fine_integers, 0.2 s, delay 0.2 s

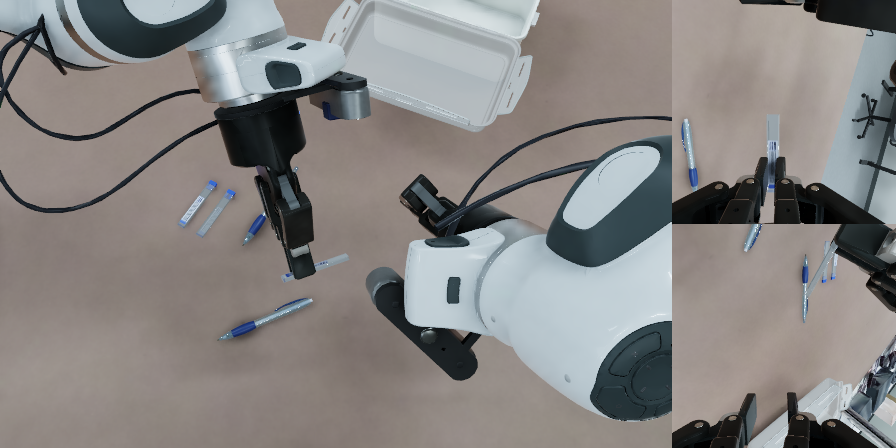R 318 -100 171, 65 26 -71, 41 67 62, 29. L 255 26 173, -66 -24 -71, -65 -29 71, 10. Camera 0 -3 799, 43 -1 -90, 0 -100 1
31782,-10038,17055,8532,23253,6739,2925,25490,2594,17267,20390,-13479,-6003,997

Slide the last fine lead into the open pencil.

29719,-5486,16399,8196,23444,7041,2875,25506,2607,17268,20394,-13480,-6003,893
